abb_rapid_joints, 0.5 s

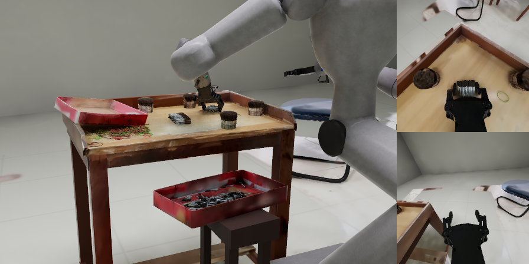R joints 0 9 0 -103 11 27 7, 569 -208 120, 95 17 -25, 17 -99 -4, 70. L joints -41 43 50 -80 -32 42 -33, 537 182 18, 41 -46 -79, -74 -67 0, 59. Camera -901 875 348, 88 -39 -26, -40 -91 0
T_ROB_R: MoveAbsJ [-0.4,9.1,-0.5,-102.7,10.6,26.6,6.7], vmax, fine, tool0;
T_ROB_R: g_MoveTo 70.4;
T_ROB_L: MoveAbsJ [-41.0,43.3,50.2,-79.6,-31.9,41.9,-32.9], vmax, fine, tool0;
T_ROB_L: g_MoveTo 58.9;

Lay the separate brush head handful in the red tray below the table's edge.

T_ROB_L: MoveAbsJ [-41.0,43.3,50.1,-79.9,-32.0,42.0,-32.8], vmax, fine, tool0;
T_ROB_L: g_MoveTo 0.0;
